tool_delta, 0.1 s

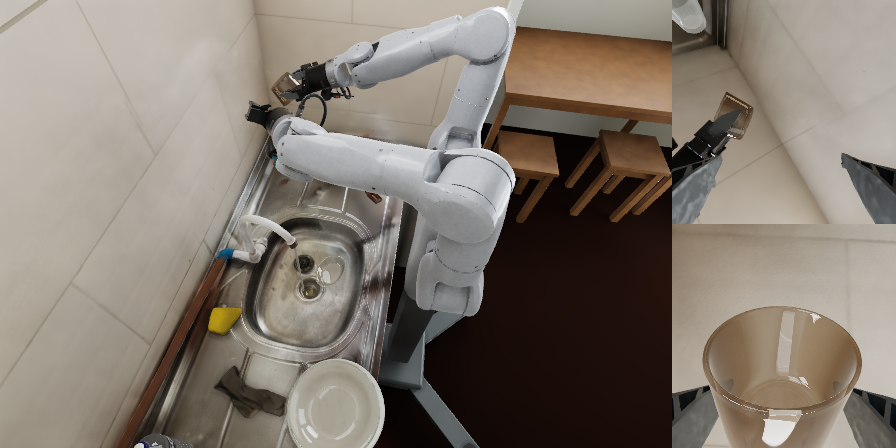R -151 666 971, -90 39 18, -18 4 -98, 67. L -154 564 738, -36 32 88, -85 -50 -16, 82. Camera 1024, 0 81 58, 100 0 0

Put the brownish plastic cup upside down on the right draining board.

R475537482484491480459 L500500500500500500501
